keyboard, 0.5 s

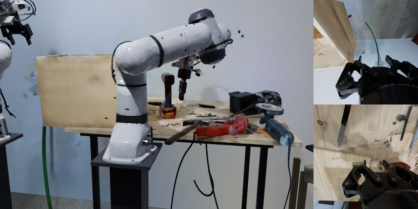R 139 314 1658, -11 99 -5, 2 -5 -100, 65. L -678 15 1524, 9 89 44, -98 0 20, 88. Camera 389, 0 21 98, 100 0 0

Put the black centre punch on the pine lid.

R> d75 s117 i1 e8 l3 x33
